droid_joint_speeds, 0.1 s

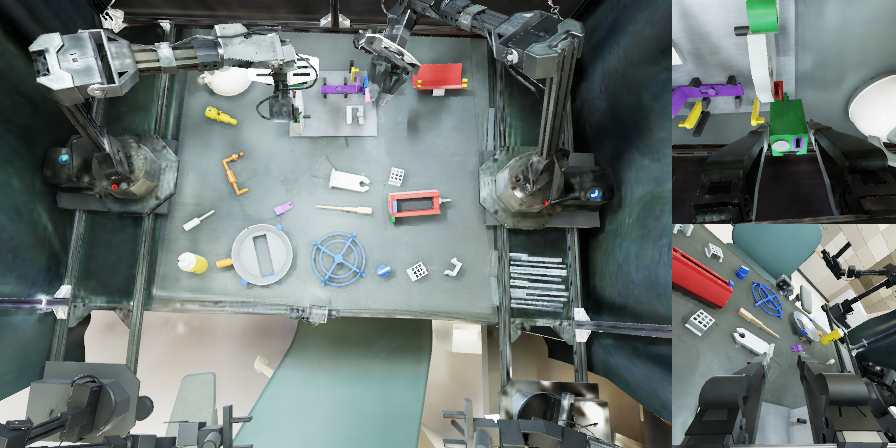R joints -50 28 2 58 103 1, 151 -107 166, -88 32 -34, -1 71 70, 25. L joints 23 13 9 17 61 103, 226 94 108, 28 -2 -96, -4 100 -3, 36. Camera -291 -28 1016, 18 0 -98, 4 -100 0

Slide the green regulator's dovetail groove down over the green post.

[0.00, 0.00, 0.00, 0.00, 0.00, 0.00, 0.61, 0.01, 0.13, -0.10, -0.02, 0.06, 0.07, 1.00]
